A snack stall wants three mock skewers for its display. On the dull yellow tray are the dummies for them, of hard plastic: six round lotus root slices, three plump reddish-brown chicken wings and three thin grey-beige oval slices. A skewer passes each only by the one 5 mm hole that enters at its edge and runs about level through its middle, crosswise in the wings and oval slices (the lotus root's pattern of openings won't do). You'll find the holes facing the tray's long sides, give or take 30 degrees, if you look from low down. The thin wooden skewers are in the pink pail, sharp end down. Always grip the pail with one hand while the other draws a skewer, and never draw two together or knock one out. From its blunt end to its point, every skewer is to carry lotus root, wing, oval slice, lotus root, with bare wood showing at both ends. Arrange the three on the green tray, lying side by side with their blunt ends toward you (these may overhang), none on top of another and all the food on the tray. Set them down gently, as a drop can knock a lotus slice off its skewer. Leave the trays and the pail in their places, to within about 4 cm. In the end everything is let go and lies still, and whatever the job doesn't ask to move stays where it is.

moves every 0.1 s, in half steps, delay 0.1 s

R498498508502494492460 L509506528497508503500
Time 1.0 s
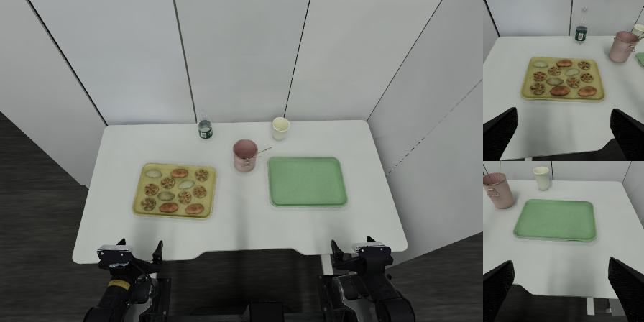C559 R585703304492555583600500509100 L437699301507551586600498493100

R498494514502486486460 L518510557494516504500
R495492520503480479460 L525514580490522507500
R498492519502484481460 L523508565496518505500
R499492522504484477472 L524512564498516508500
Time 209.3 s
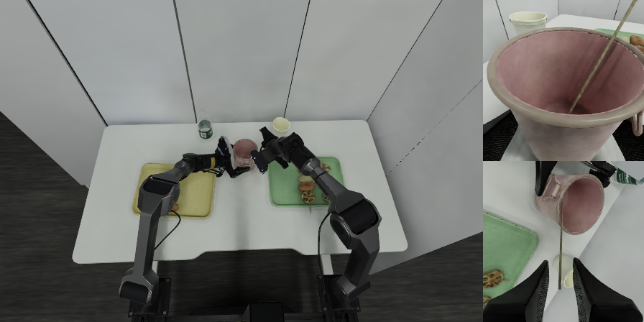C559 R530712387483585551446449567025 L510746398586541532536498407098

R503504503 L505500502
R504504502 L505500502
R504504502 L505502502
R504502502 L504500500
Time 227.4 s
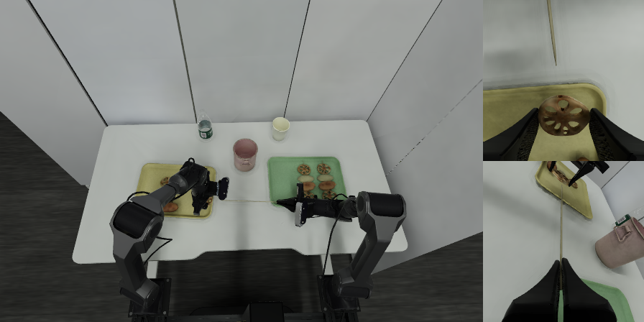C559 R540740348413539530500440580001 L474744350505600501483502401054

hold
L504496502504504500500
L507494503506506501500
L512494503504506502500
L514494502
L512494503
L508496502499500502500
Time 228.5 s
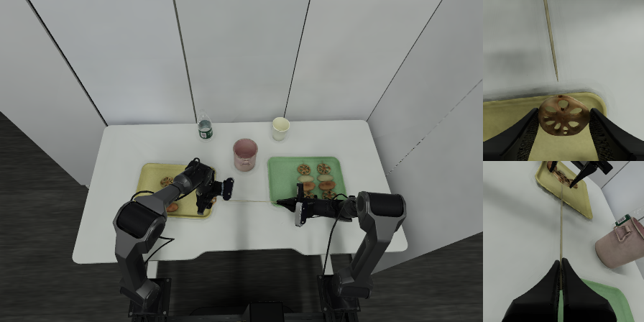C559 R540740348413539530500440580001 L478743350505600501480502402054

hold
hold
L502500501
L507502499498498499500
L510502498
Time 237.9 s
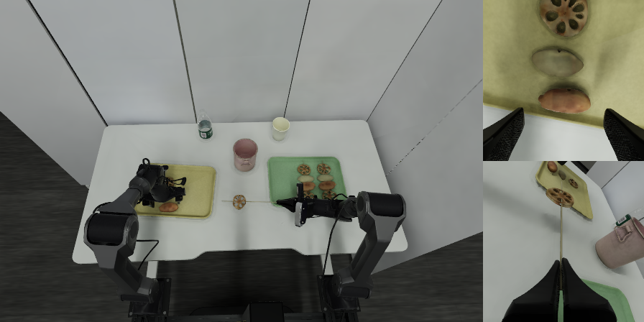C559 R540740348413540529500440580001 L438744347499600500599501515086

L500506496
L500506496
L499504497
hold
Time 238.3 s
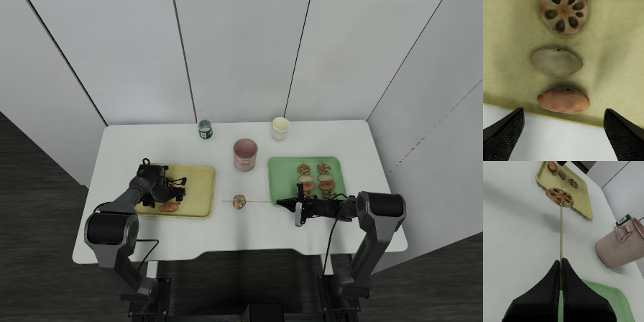C559 R540740348413540529500440580001 L438744347500600499599500516086

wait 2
L501518498500504500500
L502530496500510500500
L501536498500512500500
L501532503503510499500
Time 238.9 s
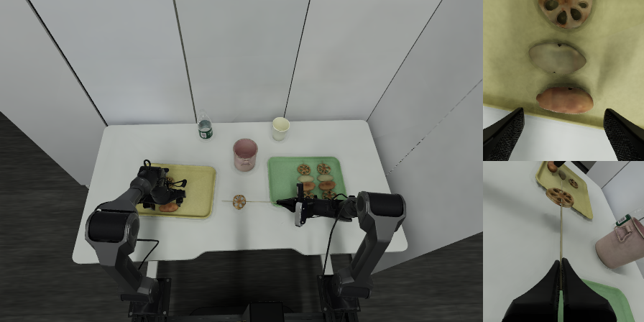C559 R540740348413540529500440580001 L438748345500600497599501514086

L502526505503508499500
L502522505503506499500
L501512507
L501512507
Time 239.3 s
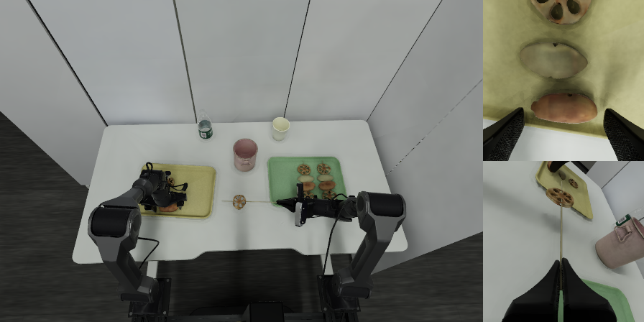C559 R540740348413540529500440580001 L438752345500600497599500512086

L500512504
L500516504
L500516504
L500510504
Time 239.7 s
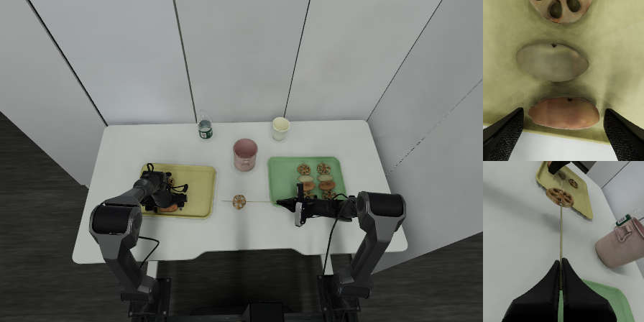C559 R540740348413540529500440580001 L438754345500600497599500512086

L500504504
L500500504
L500500504
L500500504
L500500504
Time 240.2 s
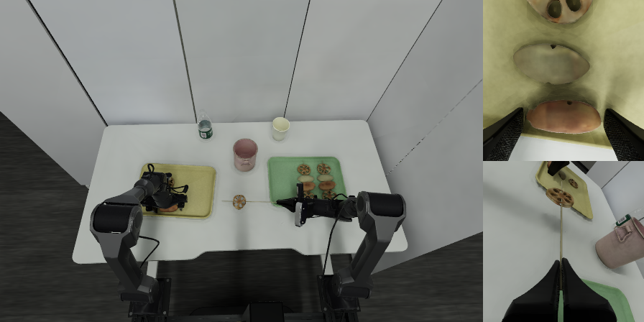C559 R540740348413540529500440580001 L438755346500600497599500511086

hold
hold
hold
hold
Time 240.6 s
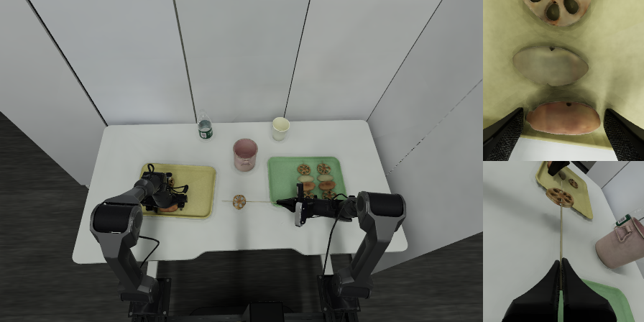C559 R540740348413540529500440580001 L438755346500600498599500511086

L500500500500500500495
L500500500500500500495
L500500500500500500495
L500500500500500500495
L500500500500500500495
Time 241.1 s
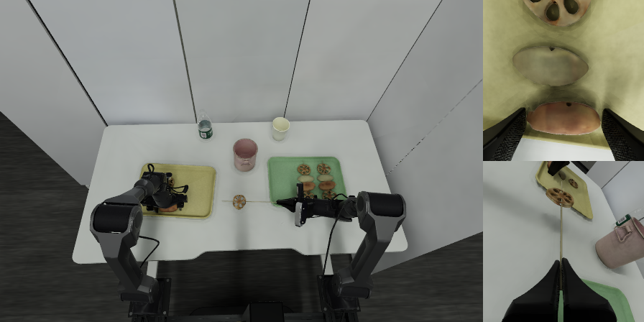C559 R540740348413540529500440580001 L438755346500600498599500511079

L500500500500500500495
L500500500500500500495
L500500500500500500495
L500500500500500500495
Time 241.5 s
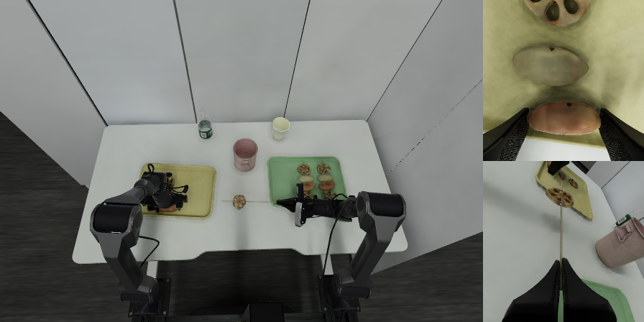C559 R540740348413540529500440580001 L438755346500600498599500511073

L500500500500500500495
L500500500500500500495
L500500500500500500508
L502462501
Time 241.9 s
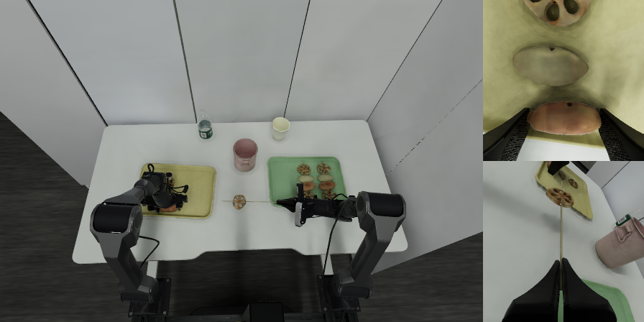C559 R540740348413540529500440580001 L438755346500600498599500511073

L504424502500504500500
L518420508504520500500
L533434515507534499500
L545458516507546499500
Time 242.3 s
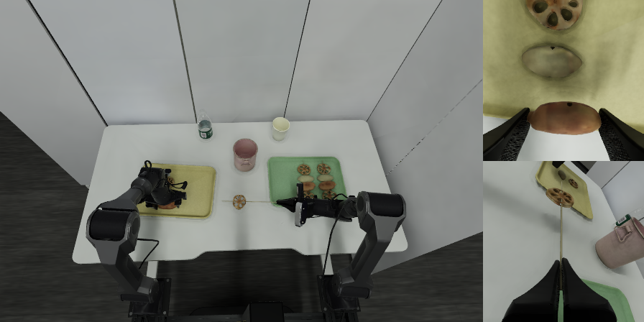C559 R540740348413540529500440580001 L440746347500600498600500503073

L550468516507550499500
L549470514507550499500
L549470514507550499500
L548470511509552500500
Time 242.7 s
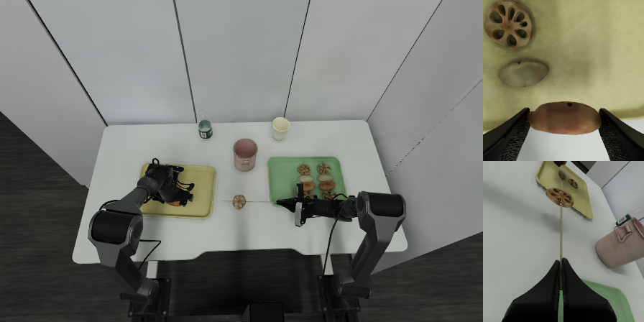C559 R540740348413540529500440580001 L447744349501600501597499476073

L548470511509552500500
L545472507507552499500
L544474509507550499500
L541478506506550501500
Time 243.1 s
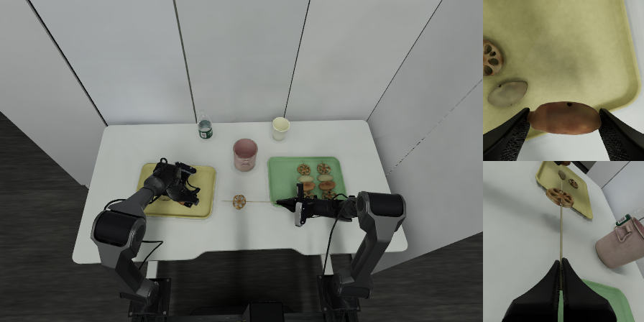C559 R540740348413540529500440580001 L454742350502600503586500449073

L542480504506552501500
L540484503504552500500
L539486502504552502500
L537492501504550502500
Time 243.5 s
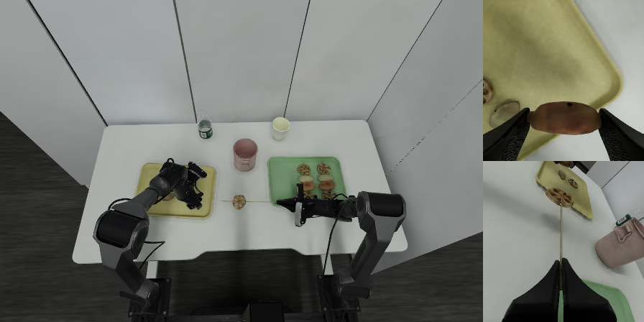C559 R540740348413540529500440580001 L459740350503600505569501427073

L535498501504550502500
L535504501501552503500
L536506503501552503500
L538508504502552501500
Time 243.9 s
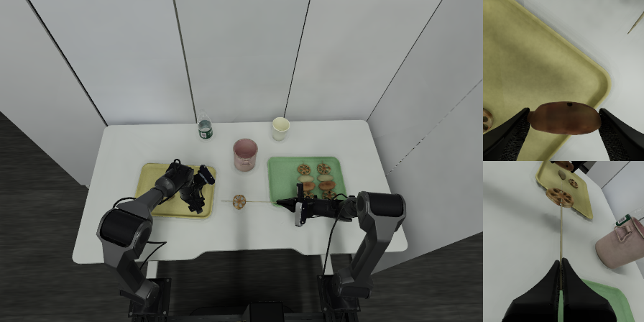C559 R540740348413540529500440580001 L464742349503600503546502411073

L538510504504550502500
L531504505504534500500
L530500507503524499500
L530496507501516498500
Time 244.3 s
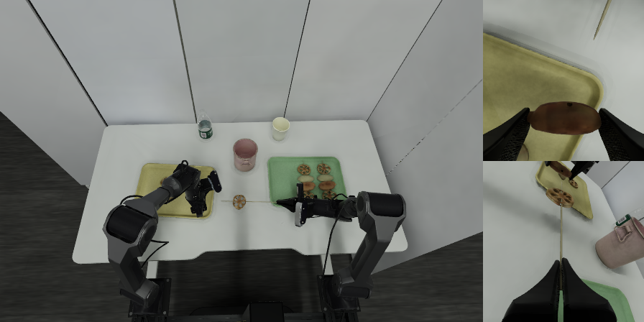C559 R540740348413540529500440580001 L468744349503600502526502403073

L530496507499514497500
L529496504498512499500
L526496501498510499500
L525496498498510499500
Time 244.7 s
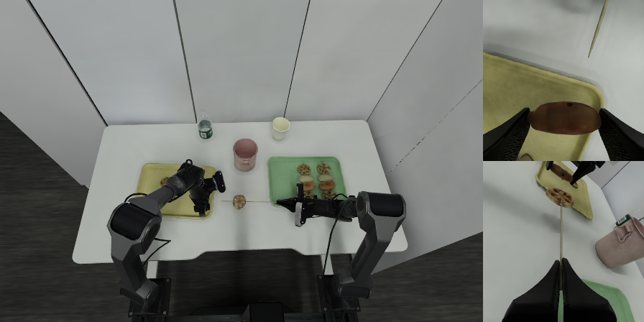C559 R540740348413540529500440580001 L472745350504600502519502402073

L525496498497510501500
L520494500498506499500
L513494500
L507494499
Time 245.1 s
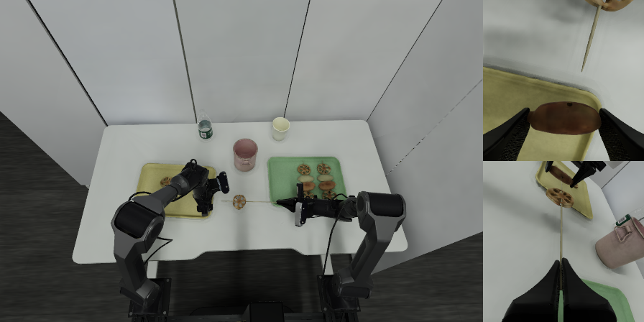C559 R540740348413540529500440580001 L474745350504600501516501401073

L507492499
L506492501
L506494501
L504494500
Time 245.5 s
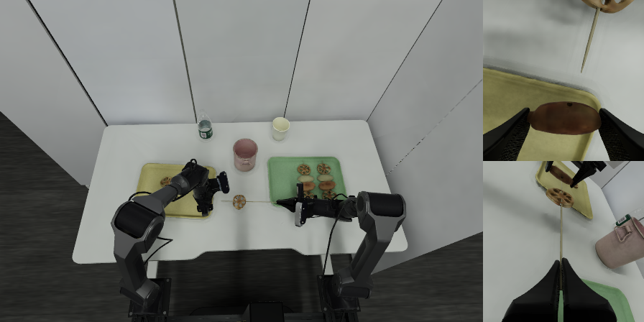C559 R540740348413540529500440580001 L475745350504600501516501401073

L505496498
L503498499
hold
hold
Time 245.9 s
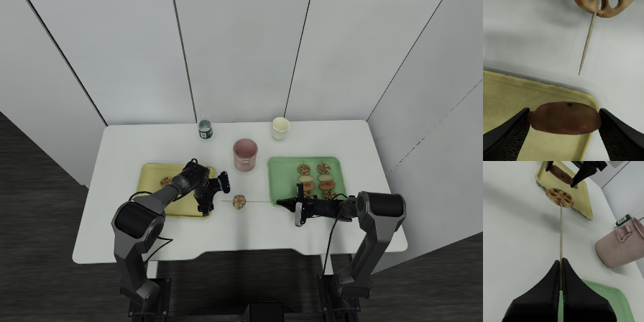C559 R540740348413540529500440580001 L475744350504600501515500401073

hold
L498500499502494514500
L498498499506488529500
L502498501504488526500
L504500502501492518500
L504502502498496508500
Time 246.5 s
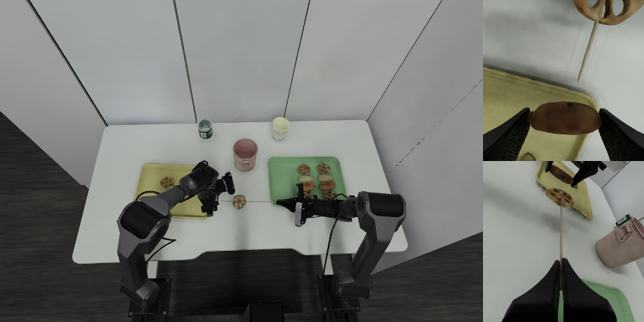C559 R540740348413540529500440580001 L476744350493600502519503402073

L506502501
L506500501498498504500
hold
hold
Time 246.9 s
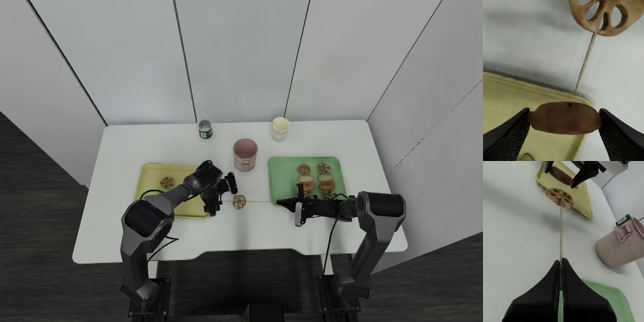C559 R540740348413540529500440580001 L478744349492600501519502402073

L497502501
L497502503
hold
hold
